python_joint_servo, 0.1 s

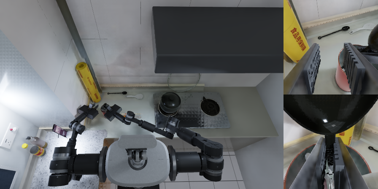R joints -52 111 25 -54 -19 19 46, 527 292 160, 62 74 -25, 77 -64 0, 7. L joints 80 77 -75 -116 -21 59 3, 519 366 211, 80 -39 -46, -43 -90 1, 26. Camera -130 -2 1444, 52 -3 -85, -2 -100 2
right.servo_j([-0.913, 1.942, 0.430, -0.940, -0.328, 0.335, 0.807])
right.gripper.move(0.007)
left.servo_j([1.398, 1.346, -1.307, -2.025, -0.364, 1.024, 0.049])
left.gripper.move(0.026)

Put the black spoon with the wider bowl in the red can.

right.servo_j([-0.917, 1.942, 0.433, -0.937, -0.324, 0.332, 0.811])
right.gripper.move(0.000)
left.gripper.move(0.025)
